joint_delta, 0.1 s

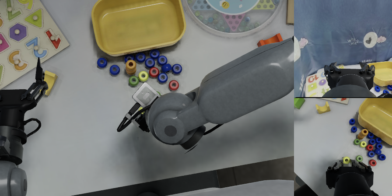R joints 17 56 -96 123 118 -15 55, 282 -40 40, 21 16 -96, 64 -77 1, 27. L joints 97 -75 -35 -128 -11 18 2, 419 218 213, 95 -13 -28, -14 -99 -1, 89. Camera 130 -20 1080, 18 -3 -98, -18 -98 0

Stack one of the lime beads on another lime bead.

R494504498495497501497480
